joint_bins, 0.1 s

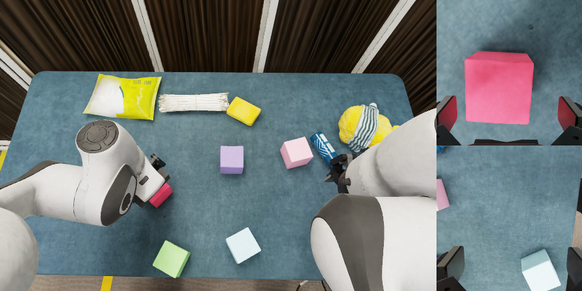R joints 1 -41 -1 -153 0 113 44, 336 -251 310, 2 0 -100, -100 -3 -2, 85. L joints -9 -2 0 -151 0 149 75, 421 177 114, 0 0 -100, -77 64 0, 85. Camera 225 -29 858, 39 1 -92, 0 -100 -1

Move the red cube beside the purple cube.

128 128 128 128 128 128 128 255 128 130 128 129 128 129 130 255
